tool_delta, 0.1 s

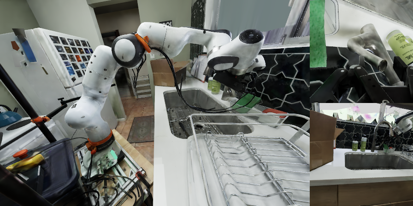R 456 231 613, 34 73 59, -52 -38 77, 51. Camera 627, -5 43 90, 99 13 0

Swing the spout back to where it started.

R506499494502500502502
